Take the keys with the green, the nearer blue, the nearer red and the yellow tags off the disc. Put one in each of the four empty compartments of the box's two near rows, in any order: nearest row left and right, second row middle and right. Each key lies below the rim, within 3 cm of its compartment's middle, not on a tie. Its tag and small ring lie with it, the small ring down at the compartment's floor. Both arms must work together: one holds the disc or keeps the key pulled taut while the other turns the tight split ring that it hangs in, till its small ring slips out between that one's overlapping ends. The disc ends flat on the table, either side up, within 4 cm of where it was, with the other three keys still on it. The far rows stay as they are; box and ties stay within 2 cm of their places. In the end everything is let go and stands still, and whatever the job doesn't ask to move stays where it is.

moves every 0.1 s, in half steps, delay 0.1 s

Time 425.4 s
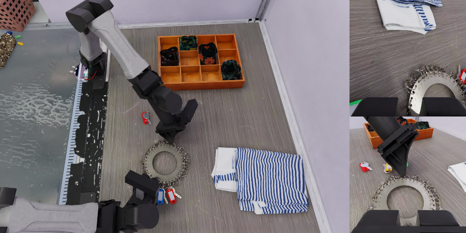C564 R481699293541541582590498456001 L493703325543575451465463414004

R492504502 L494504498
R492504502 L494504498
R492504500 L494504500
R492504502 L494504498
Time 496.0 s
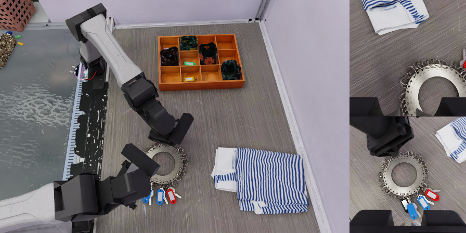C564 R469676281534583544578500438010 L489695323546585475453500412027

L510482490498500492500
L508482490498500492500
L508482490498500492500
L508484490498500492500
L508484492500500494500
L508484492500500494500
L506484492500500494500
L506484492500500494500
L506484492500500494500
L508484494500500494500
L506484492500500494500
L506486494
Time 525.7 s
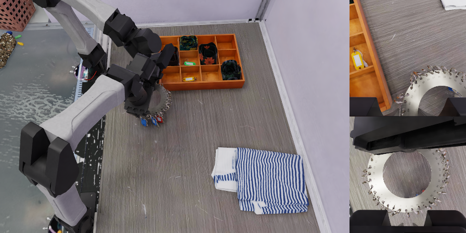C564 R467683341509596528597499474015 L478688376550583474466492406028

R502512498494498504500 L504496496
R502512498494498504500
R502512498494498504500
R502512500496498504500
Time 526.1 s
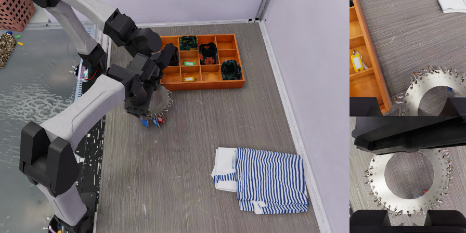C564 R467683341509596528597499474015 L478688376551582473466491406028

R502508498
R502504498
hold
hold
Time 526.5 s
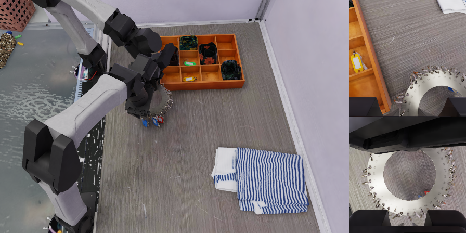C564 R467685341507596526597499475015 L479688375551582473466491407028

hold
hold
hold
hold
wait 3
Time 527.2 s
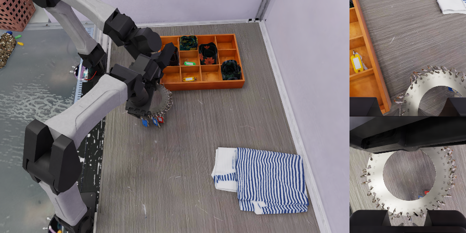C564 R467685341507596526597500475015 L479688375551582473466490407028

hold
R500504502
R502506504
R502508506
R504510508
R504510508
R506510510
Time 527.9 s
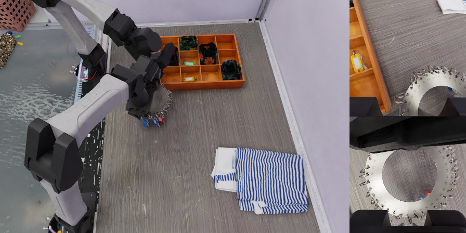C564 R467686341506597525597500475015 L479688375551582473466490406028

R506506510
R504504510
R504502508
R504502508
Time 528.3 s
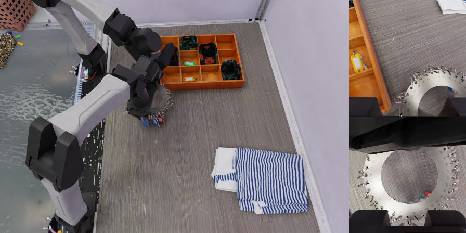C564 R468687341506597524597500475015 L479688375551582473466490406028

R504502508
R504502508
R504502508
R504502508
R502502506
R502502504
R502502504
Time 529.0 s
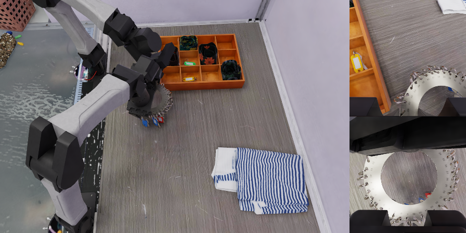C564 R468687342506597525597500475015 L479688375551582473466490406028

R500502504
hold
hold
hold
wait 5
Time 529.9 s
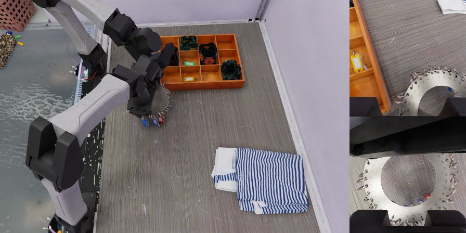C564 R468687343507596526597500475015 L479688375551582473466490406028

R498502498
R498502496498500500485
R496502494498500500485
R498500496 L498502502502500500490
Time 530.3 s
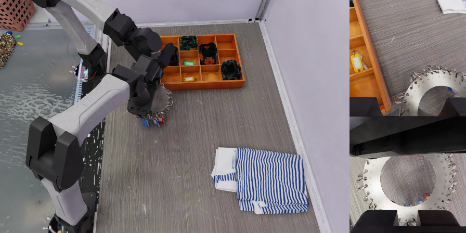C564 R468687343507596526597500475003 L478688375551582473466490406028

R498498500500500500500 L498504502
R502494508510504496500 L496506504504502502490
R505488516520510493500 L494508506
R507482518533512490499 L492510506506502504490
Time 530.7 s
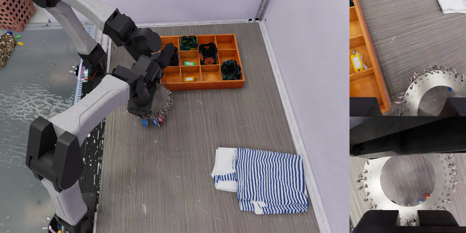C564 R468688343507596527597500475001 L478688376551582473466490406028

R509468522543514486499 L490510506506502504490
R509460522549516482499 L492508506506502504490
R513456525553516480499 L492508506506502504490
R515458527555512481499 L492508506506502504490
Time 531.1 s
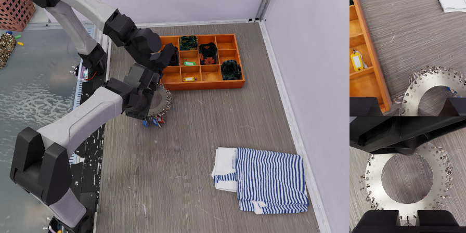C564 R467689343513591540595499470001 L478688376551582473466491406027

R517460529555508481499 L492508506506502504490
R519460527555504481499 L492508506506502504490
R517460529557502481499 L494506506506502502490
R517456529557502479499 L496506506
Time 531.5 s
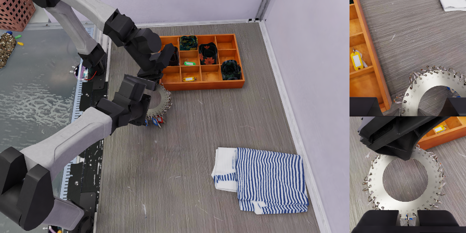C564 R467688343521579557594499467001 L478689376550582474466491406027

R517452527557502479499 L498504504
R517448527557502477499 L498504504
R517446525557500477499 L498504504
R517446525557500477499 L500504504
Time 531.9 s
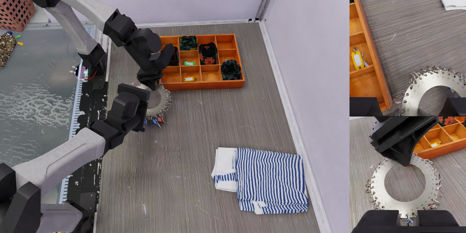C564 R467689343527564572594499466001 L478689376550583474466491406027

R517444523559500477499 L498504504
R515440523559502477499 L498504504
R515436521561502477499 L498504504
R515430521561500475499 L498504502
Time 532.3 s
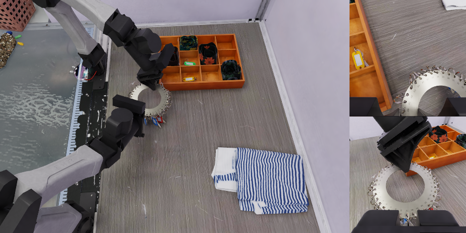C564 R467689343530548582594499466001 L478689376550583475466492406027

R515428519561500475499 L498504502
R513438515559500477499 L500502500
R510454510553502478499 L502500500500500500490
R508466506545502482499 L502498498
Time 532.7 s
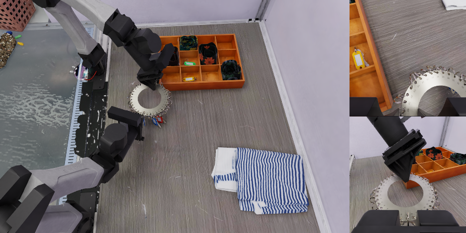C564 R467688344533524591594499466001 L478689377550583475467492406027

R506470504537502486499 L504496496
R506472502531502489499 L504496494496502498490
R506476500524502493499 L506494494
R506478498520502495499 L506494492
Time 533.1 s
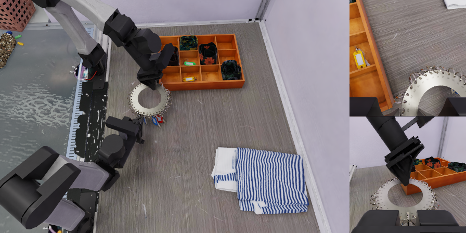C564 R467689344534511593594499466001 L478689377550583476467493406027

R504484498512502497499 L507492488496502498490
R504490496506502498499 L507490488494502496490
R504496496502502500499 L509490488494502496490
R504500496 L509490488494502496490
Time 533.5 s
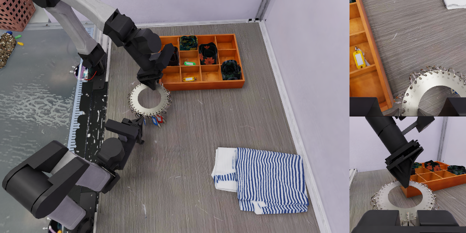C564 R467689344534506594594500466001 L478689377550583476467492406027

R504500496 L509490488494502496490
R504500496 L509490488494502496490
R504500496 L509490488494502496490
R504500496 L509490488494502496490
R504498496 L509490488494502496490
R504498496 L508490490494502496490
R504498496 L508490490494502496490
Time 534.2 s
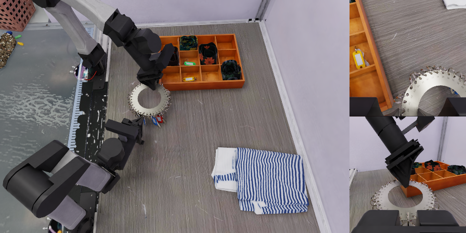C564 R467689344534506594594500466001 L478689377550583475466492406027

R504500496 L508490490496502496490
R502500496 L506490490496502496490
R502500496 L506490490
R504500496 L508490492
R504500498 L508490492
R504500498 L508490492
R504500498 L508490492
R504500496 L508492494
R504500496 L508490494
R502500498 L508492494
L506492492
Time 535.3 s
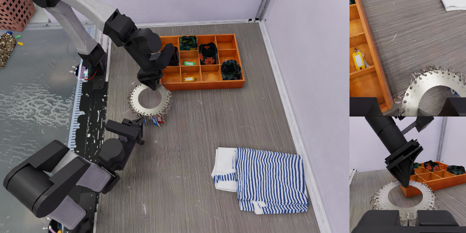C564 R468689344535505594594500465001 L478689377551583475466492406027

L504492492
L506492492
L506492494
L506492494
L506492494
L506492494
L506492494
R500500496500500502514 L506492494
R498500492500500502512 L506492494
R495500484500500500511 L506492494
R493496480 L504496500
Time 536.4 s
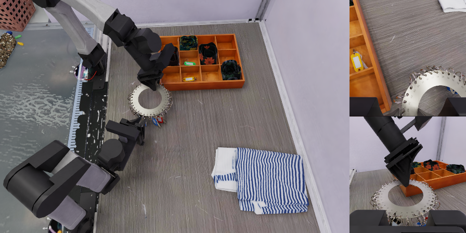C564 R467690343535506593594501465015 L478688376551582473465491407027

R495490486494498502500 L502498504
R496482494488498501500 L498502506
R498486498476498507500 L498502506
R498502498463498512500 L498500506502498502490
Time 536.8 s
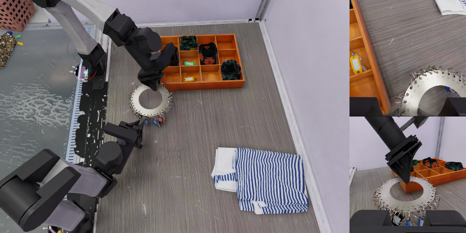C564 R467688340536509593593502464013 L479687375551581472465490407027

R496518494451498518500 L498500506
R491534488443498521500 L498500506500498502490
R487540483437498523500 L498500504
R485538481437498523500 L498500506500498504490
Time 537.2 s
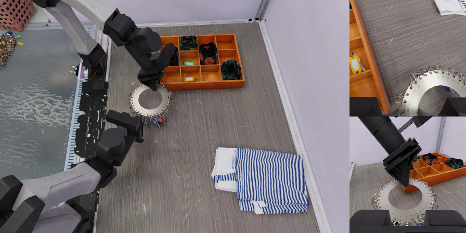C564 R468684341535524591593502464013 L479687375551581471465489407027

R483528481437498521500 L498500506
R485518477439498519500 L498500508500498504490
R487512477441498519500 L498500508
R487514477441498519500 L496502510500498506490
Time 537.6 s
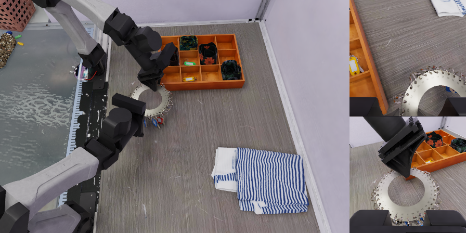C564 R468683342531548582593502464013 L479687374551580469464488408027

R485522477439498521500 L496502510
R483520475439496519500 L496504510502498506490
R483516475441496519500 L494506510502498506490
R485512475443496517500 L494506510504498506490
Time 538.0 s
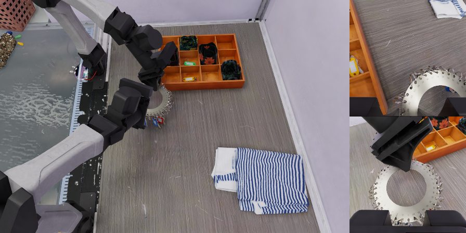C564 R468683343525569568593502463013 L479686374551580468464486408027

R485514477443496517500 L493508512504498506490
R485516477443496517500 L493508512504498506490
R485516477443496517500 L491510512506498506490
R485514475445494517500 L492510510504498506490
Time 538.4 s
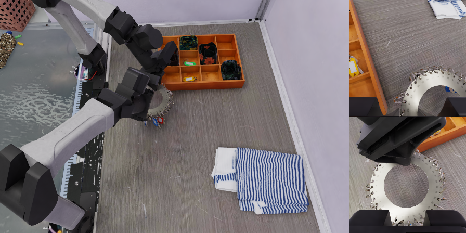C564 R468683343518585549593502463013 L480686374551580467464485408027

R485512475451494516500 L492508510504498506490
R485508475457494514500 L492508510504498506490
R485504475470494509500 L492508508504498506490
R485502477478494505500 L492508508504498506490
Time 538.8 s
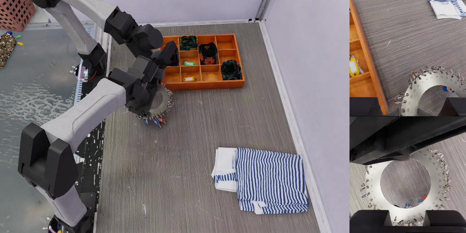C564 R469685343511594531593501463013 L479686374551580468464485408027

R485500479486494503500 L492508508504498506490
R490498490490494502500 L492508510504498506490
R494496498494494500500 L492508510506498506490
R496494502496494498500 L492508510506498506490
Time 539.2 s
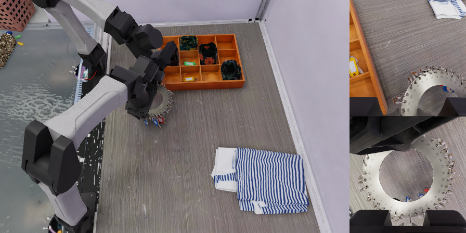C564 R467685340508596525593502463013 L479686374550580467464485408027

R498494502498494498500 L494508510504498506490
R498494504498494498500 L492510510504498506490
R498494504 L492512510506498506490
R498494504 L492512510506498506490
R500494504 L492512510506498506490
R500494504 L492512510506498506490
